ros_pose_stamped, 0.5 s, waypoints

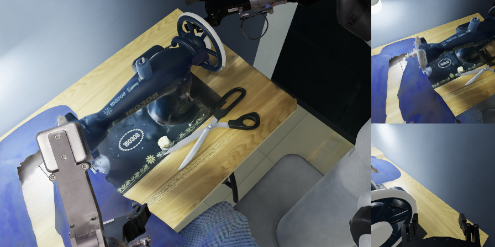R 525 9 137, 65 68 -34, 73 -69 0, 71. L 253 432 240, 50 -23 -84, -38 -92 3, 71. Camera 93 433 783, 33 -31 -89, -69 -73 0
right_pose: {position: {x: 0.5251, y: 0.0095, z: 0.1372}, orientation: {x: -0.751, y: -0.326, z: -0.528, w: 0.226}}
right_gripper: {position: 0.0706}
left_pose: {position: {x: 0.2529, y: 0.4316, z: 0.2398}, orientation: {x: 0.941, y: -0.182, z: 0.277, w: 0.067}}
left_gripper: {position: 0.0706}

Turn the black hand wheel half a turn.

right_pose: {position: {x: 0.5177, y: 0.0219, z: 0.1633}, orientation: {x: -0.750, y: -0.327, z: -0.528, w: 0.228}}
